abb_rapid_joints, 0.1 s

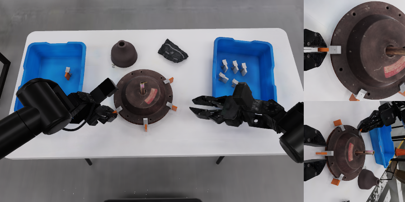R joints -10 -57 36 -104 -32 12 34, 424 -148 135, 35 76 -55, 91 -41 0, 25. L joints -42 48 -64 -103 43 57 -12, 429 152 40, 22 -33 -92, -83 -56 0, 7. Camera 147 5 864, 38 -1 -93, -1 -100 0
T_ROB_R: MoveAbsJ [-10.4,-57.5,35.6,-104.2,-32.1,12.3,33.8], vmax, fine, tool0;
T_ROB_R: g_MoveTo 24.6;
T_ROB_L: MoveAbsJ [-41.6,48.2,-63.6,-103.3,43.4,57.2,-11.7], vmax, fine, tool0;
T_ROB_L: g_MoveTo 6.8;

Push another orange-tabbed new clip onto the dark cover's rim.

T_ROB_R: g_MoveTo 25.2;
T_ROB_L: MoveAbsJ [-35.3,46.5,-56.4,-107.0,52.9,62.5,2.7], vmax, fine, tool0;
T_ROB_L: g_MoveTo 0.0;
